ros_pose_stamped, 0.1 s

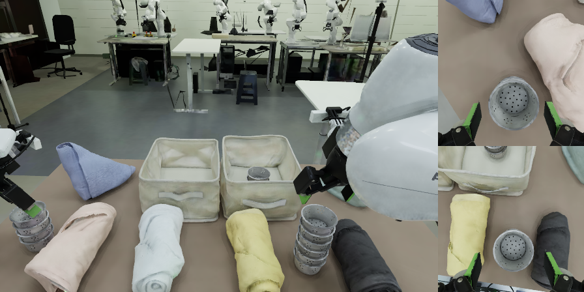R 343 -228 205, 41 7 -91, 17 -99 0, 87. L 382 441 121, 30 -17 -94, -50 -86 0, 86. Camera -103 -22 562, 88 2 -48, 3 -100 2
right_pose: {position: {x: 0.3435, y: -0.2279, z: 0.2053}, orientation: {x: -0.973, y: -0.084, z: -0.214, w: 0.018}}
right_gripper: {position: 0.0870}
left_pose: {position: {x: 0.3815, y: 0.4414, z: 0.1213}, orientation: {x: 0.951, y: -0.258, z: 0.168, w: 0.045}}
left_gripper: {position: 0.0865}

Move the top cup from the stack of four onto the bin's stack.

right_pose: {position: {x: 0.3435, y: -0.2281, z: 0.2053}, orientation: {x: -0.973, y: -0.084, z: -0.214, w: 0.018}}
left_pose: {position: {x: 0.3825, y: 0.4404, z: 0.1170}, orientation: {x: 0.950, y: -0.258, z: 0.169, w: 0.046}}
